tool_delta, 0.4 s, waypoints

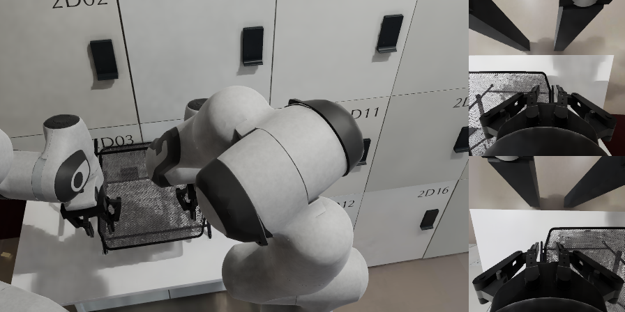R -78 913 773, -5 100 -5, -98 -5 -19, 38. L -327 913 724, 5 100 -4, -98 4 -18, 38. Camera 1063, 0 68 73, 100 0 0

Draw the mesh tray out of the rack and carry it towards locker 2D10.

R499498514500500500500 L499500513501500498500
